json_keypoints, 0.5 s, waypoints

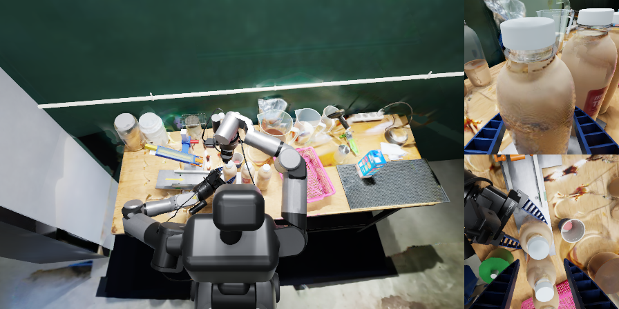R 425 10 297, 11 6 -99, 97 -23 10, 55. L 423 7 133, 65 -73 -20, -74 -67 1, 72. Camera -181 -18 1344, 51 1 -86, -1 -100 -2
{"right": {"points": [412.0, 3.0, 415.8, 389.2, 18.9, 293.3, 461.7, 2.0, 300.4]}, "left": {"points": [344.5, 94.8, 157.2, 388.5, -23.6, 133.7, 456.9, 37.7, 132.4]}}

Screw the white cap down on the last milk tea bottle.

{"right": {"points": [425.3, 6.7, 354.9, 388.2, 16.1, 235.0, 462.0, -1.6, 234.8]}, "left": {"points": [343.8, 95.6, 155.8, 393.5, -17.6, 131.8, 450.4, 33.6, 130.4]}}
